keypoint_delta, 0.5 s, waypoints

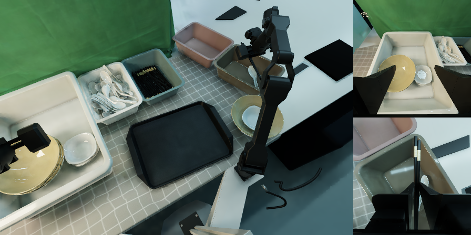R 363 608 714, -2 92 39, 96 -9 26, 8. L -427 441 188, -37 65 67, 87 -2 50, 86. Camera 745, 0 86 51, 100 0 0

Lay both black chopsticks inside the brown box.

R503553513501507477485511473 L500500500
